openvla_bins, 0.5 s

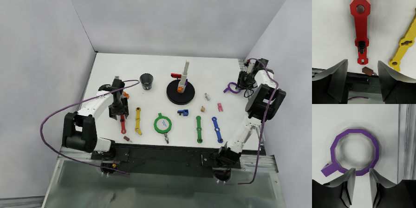R 549 -108 1049, 4 3 100, 98 17 -4, 26. L -204 74 934, -1 38 92, 99 -14 7, 52. Camera 930, 0 -47 -88

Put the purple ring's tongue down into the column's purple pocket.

141 123 134 122 128 130 70 128 128 128 128 128 128 142
